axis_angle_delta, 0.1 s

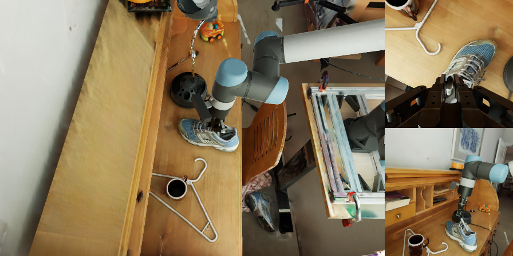R 649 90 204, 11 6 -99, 46 -89 0, 12. Camera 690 519 1049, 3 -44 -90, -100 -7 1

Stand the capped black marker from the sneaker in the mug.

position: -0.5 -0.2 2.5; rotation: 0.40 -0.91 0.09 4.0; gripper: 0.0
